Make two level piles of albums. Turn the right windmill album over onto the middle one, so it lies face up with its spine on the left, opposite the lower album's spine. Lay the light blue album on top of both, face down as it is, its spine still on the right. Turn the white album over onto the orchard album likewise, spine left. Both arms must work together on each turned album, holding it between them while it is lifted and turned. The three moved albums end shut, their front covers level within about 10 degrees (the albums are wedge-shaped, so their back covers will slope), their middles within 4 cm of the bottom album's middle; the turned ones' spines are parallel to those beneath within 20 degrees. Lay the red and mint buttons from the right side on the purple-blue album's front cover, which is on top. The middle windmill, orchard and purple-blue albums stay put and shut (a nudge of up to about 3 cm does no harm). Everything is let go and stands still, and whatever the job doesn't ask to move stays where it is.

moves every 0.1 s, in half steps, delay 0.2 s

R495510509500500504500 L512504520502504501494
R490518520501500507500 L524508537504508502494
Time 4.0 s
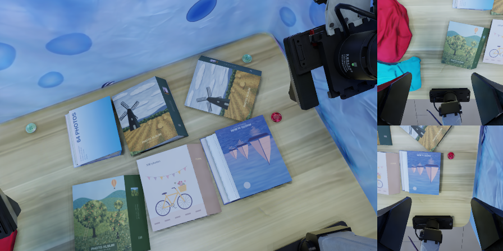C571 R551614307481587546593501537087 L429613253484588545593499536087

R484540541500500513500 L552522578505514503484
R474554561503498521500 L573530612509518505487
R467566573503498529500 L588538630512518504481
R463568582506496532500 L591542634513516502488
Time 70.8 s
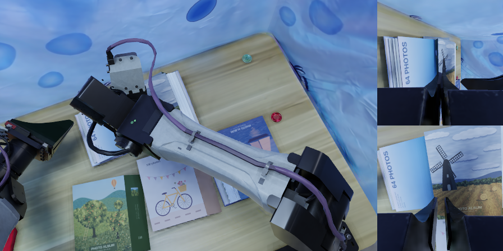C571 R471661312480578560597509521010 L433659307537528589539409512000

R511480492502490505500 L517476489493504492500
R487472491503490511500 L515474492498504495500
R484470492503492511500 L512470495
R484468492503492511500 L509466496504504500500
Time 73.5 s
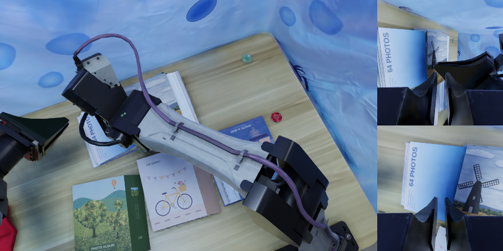C571 R452672312459578547583510556010 L434653303541535584541411518015

R483560503502496505500 L457524469489494526511
R497564492 L456524468489496526507
R501572476 L456524468490496529512
R496564464 L454526467490496529508
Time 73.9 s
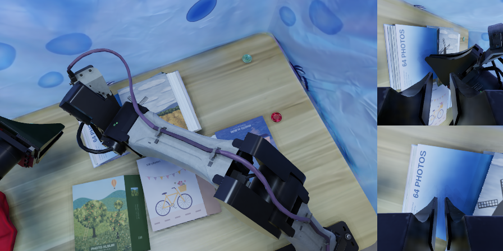C571 R448680312456576547581511558010 L430656300538542582548415522029

R490554466 L451530468491496531513
R493552470495502493500 L448528469493496532509
R491550473493502492500 L446530470493496535513
R484548478493504492500 L446532470493496535508
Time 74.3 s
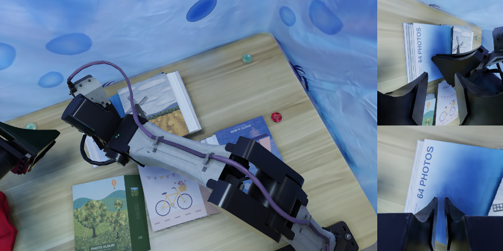C571 R445682309452574548579512560010 L427659297534548581556421524041

R479544480493506492500 L447534471493496532512
R474542480493506492500 L451538468489496530508
R477540479494506490500 L454544467488496528511
R480538483496508491500 L456550464485496524506
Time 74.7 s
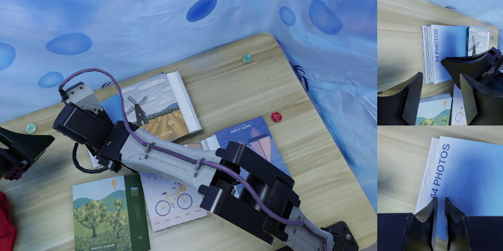C571 R440684305451574546578513561010 L421663294526554580567430525058

R486534488496508491500 L460554464485496521509
R491534491497510489500 L464558461484496519506
R497534496497510489500 L471558465484496514505
R503536499498508490500 L479556467484496510500
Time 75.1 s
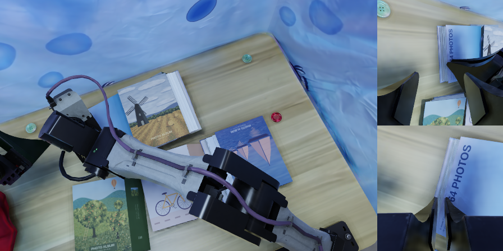C571 R434684301451574545578514562010 L416666292520558579574438527069

R511538501497508489500 L484552469484494505500
R513538502497508489500 L490550470486494502500
R512538504497508492500 L492548471487494500500
R512536504497508492500 L494548472487496498500
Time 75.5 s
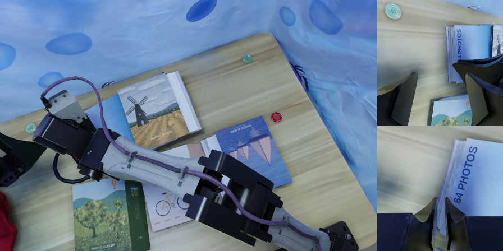C571 R433684301452575546578513561010 L414667291517560578577442528070

R512534504497508492500 L493544474487496498500
R510532503497506492500 L493544474487496498500
R508524502498504495500 L494540477489496499500
R511520501498502495500 L497532483490498497500
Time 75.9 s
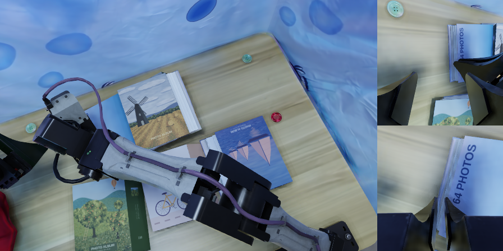C571 R433686301453575546580513559010 L414668289517561577577443529070

R513514502498502495500 L499522493494500499500
R513512502 L501510498
R512512499
R510512498
